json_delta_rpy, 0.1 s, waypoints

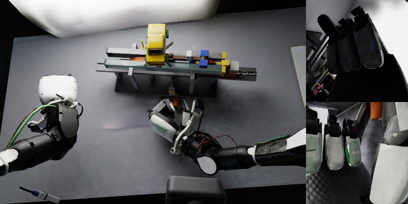R 385 56 27, 50 -9 -86, -14 -99 2, 23, tips 48 97 68, 50 50 73, 23 76 8, 36 74 -7, 49 74 -22. L 335 363 131, 16 -18 -97, 94 33 9, 37, tips 26 -110 65, 26 -47 68, 13 -81 2, 28 -79 -10, 44 -78 -23. Camera 142 22 852, 28 12 -95, 7 -99 -11

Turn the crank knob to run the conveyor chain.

{"right": {"position": {"x": 0.3, "y": 0.1, "z": 2.5}, "rotation": {"roll": -0.2, "pitch": -0.7, "yaw": 0.5}, "grip": 0.34, "thumb": {"thumb_x": -0.1, "thumb_y": 1.1, "thumb_z": 0.3}, "middle": {"middle_x": 0.1, "middle_y": 0.0, "middle_z": 0.1}}, "left": {"rotation": {"roll": -0.1, "pitch": -0.1, "yaw": -0.1}, "grip": 0.36, "thumb": {"thumb_x": -0.1, "thumb_y": -0.4, "thumb_z": 0.1}, "index": {"index_x": 0.0, "index_y": 0.3, "index_z": 0.1}, "ring": {"ring_x": 0.1, "ring_y": 0.0, "ring_z": 0.1}}}
